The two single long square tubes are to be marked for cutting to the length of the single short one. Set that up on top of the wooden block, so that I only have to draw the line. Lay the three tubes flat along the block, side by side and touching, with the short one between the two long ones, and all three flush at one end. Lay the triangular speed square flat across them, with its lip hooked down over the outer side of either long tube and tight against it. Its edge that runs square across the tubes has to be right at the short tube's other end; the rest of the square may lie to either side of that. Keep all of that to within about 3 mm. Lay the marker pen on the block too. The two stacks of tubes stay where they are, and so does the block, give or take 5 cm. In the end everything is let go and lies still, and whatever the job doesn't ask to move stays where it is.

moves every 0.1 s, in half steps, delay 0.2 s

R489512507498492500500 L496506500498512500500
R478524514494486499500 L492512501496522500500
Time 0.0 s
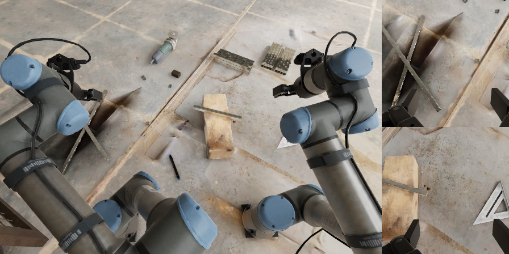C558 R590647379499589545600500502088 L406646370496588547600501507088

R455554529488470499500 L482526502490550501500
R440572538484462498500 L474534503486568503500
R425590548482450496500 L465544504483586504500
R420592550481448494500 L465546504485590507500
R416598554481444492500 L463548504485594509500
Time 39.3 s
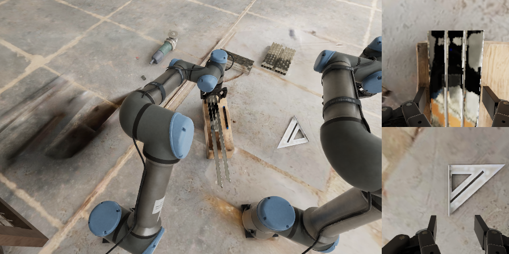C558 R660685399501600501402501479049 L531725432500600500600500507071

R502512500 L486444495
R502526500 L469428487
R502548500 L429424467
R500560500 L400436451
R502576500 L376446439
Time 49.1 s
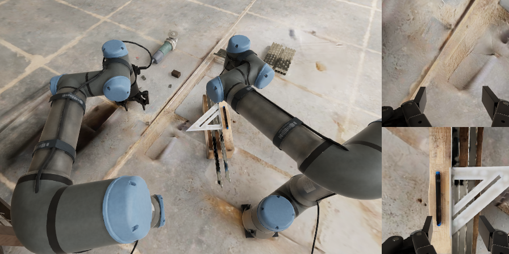C558 R540687402500600500400500493059 L440682387500600500600500507070

R502454500500500500514
R502478500500500500506
R500490500
hold
hold
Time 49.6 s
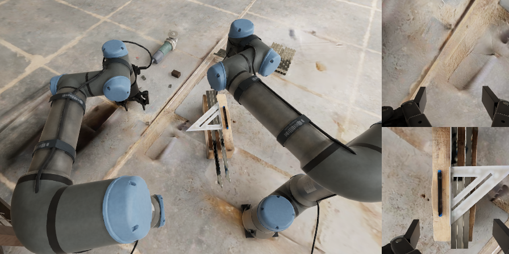C558 R540673402501600500400501493088 L440682387500600500600500507070

hold
hold
hold
hold
hold
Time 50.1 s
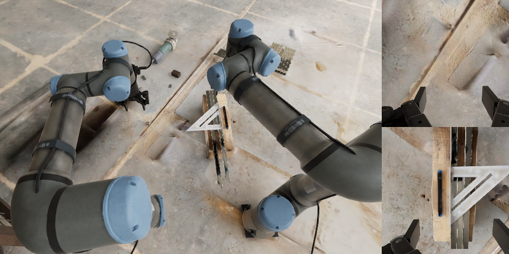C558 R540674402501600500400501493088 L440682387500600500600500507070

hold
hold
hold
hold
hold
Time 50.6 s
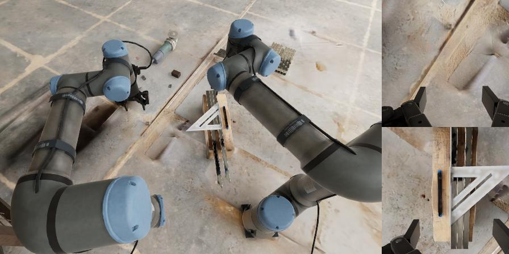C558 R540674402501600500400501493088 L440682387500600500600500507070

done
